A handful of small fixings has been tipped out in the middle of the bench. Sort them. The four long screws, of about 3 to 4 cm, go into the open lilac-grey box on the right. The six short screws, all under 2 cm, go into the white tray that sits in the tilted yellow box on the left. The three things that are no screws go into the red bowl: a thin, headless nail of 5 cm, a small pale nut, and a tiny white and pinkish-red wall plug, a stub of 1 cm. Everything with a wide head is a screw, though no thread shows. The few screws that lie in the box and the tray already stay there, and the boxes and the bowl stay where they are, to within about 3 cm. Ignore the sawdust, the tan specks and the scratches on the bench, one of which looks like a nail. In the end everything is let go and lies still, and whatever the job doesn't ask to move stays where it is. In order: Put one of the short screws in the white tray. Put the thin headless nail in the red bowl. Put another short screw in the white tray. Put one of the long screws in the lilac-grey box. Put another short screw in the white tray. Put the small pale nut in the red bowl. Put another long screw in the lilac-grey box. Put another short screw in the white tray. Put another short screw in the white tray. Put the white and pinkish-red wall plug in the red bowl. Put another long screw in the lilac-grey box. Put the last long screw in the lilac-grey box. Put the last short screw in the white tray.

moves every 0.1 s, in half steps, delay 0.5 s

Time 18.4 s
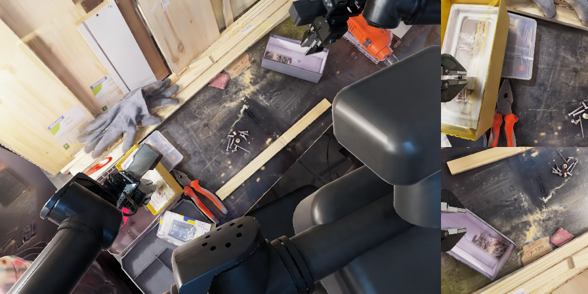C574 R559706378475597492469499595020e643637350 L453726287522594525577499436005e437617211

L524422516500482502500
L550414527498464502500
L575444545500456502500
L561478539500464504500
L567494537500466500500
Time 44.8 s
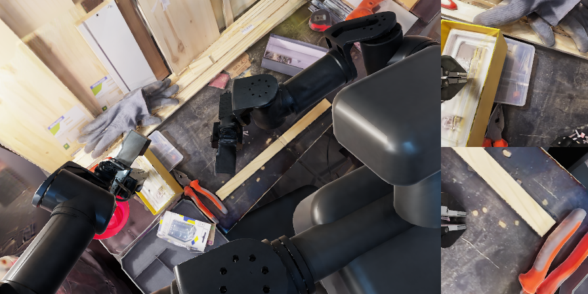C574 R504739314499599484400500508012e582656342 L447726295519594528582500443002e435619216

R500502500500500500488
R500502500500500500495
R500500500500500500495
R500500500500500500495
R500502500
R504486506498504500495 L500500500500500500518
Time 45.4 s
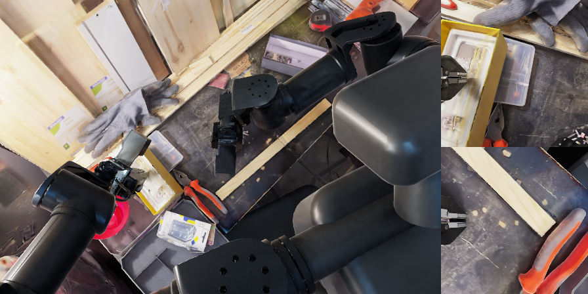C574 R504739314499599484400500508006e583656342 L447726295519594528582500443002e435619216

R508470512496510500495 L500500500500500500518
R521456534492532502495 L500486500500500500513
R533450553486548504495 L500470500
R547456571482562508495 L498448502
R551460579480572510495 L498436504
R549472569482564510495 L498440506
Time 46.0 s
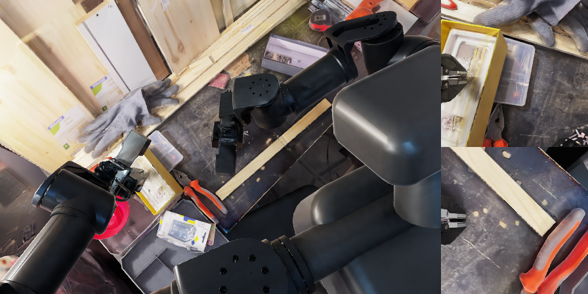C574 R505737315499599483401501511006e586656343 L447726295519594528582500443016e436619215

R539482555486552510495 L498448506
R529490534490534506495 L498466502
R518492522494522504495 L500478502
R506494508498510502495 L500490500
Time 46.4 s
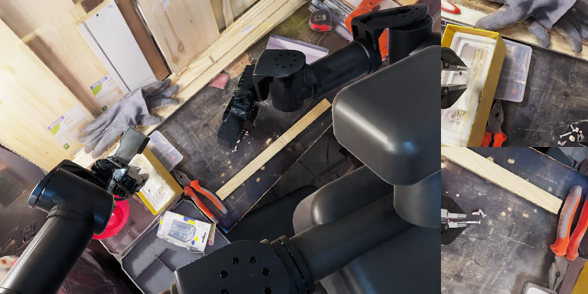C574 R513728328485596475415500552006e600657346 L448718294520594528582499443018e436618212

L500494500
hold
hold
hold
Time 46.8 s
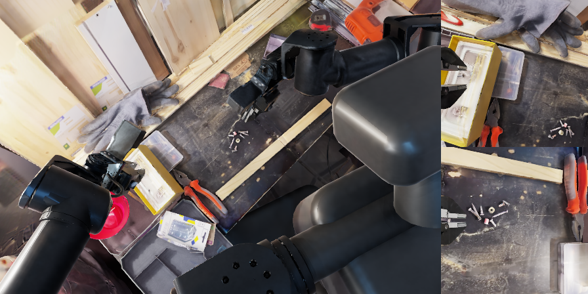C574 R519725337473593475432500574006e613660345 L447711295519594528582500443018e437616209

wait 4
R516494522502510500495 L520500512496512502507
R533490541504520498495 L542500525494524504507
R555488569504536492495 L573502547494540508505
R569484583504544490495 L589504555490550510500
R580480599506550490495 L607510564490560512488
R586482607506554488495 L609518568492564514488
